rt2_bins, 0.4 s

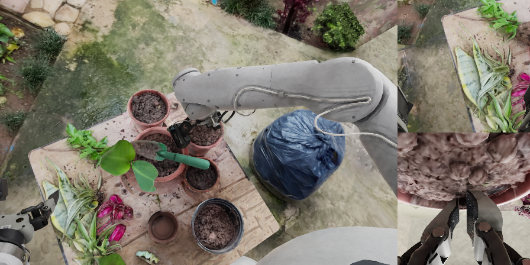R 484 -172 125, 1 -43 -90, 100 0 0, 7. L 452 345 229, 79 -23 -58, -27 -96 1, 121. Camera 191 177 890, 32 -33 -89, -47 -87 15

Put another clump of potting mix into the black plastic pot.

0 129 129 137 129 128 128 246 128 128 128 128 128 128 0
